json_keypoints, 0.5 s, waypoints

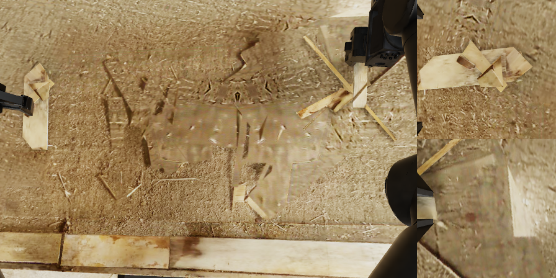R 501 -394 43, 18 -2 -98, -10 -100 0, 27. L 381 336 96, 0 0 -100, 0 -100 0, 107. Camera 137 -194 853, 23 14 -96, 3 -99 -13
{"right": {"points": [480.0, -392.0, 161.3, 503.5, -370.6, 43.2, 498.9, -417.8, 43.3]}, "left": {"points": [381.0, 336.0, 216.1, 381.0, 272.2, 96.3, 381.5, 398.8, 95.8]}}

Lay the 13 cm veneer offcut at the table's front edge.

{"right": {"points": [463.4, -371.3, 169.5, 486.3, -355.5, 51.4, 483.0, -390.7, 51.4]}, "left": {"points": [394.8, 329.5, 209.7, 387.7, 273.0, 89.4, 402.5, 387.3, 90.0]}}
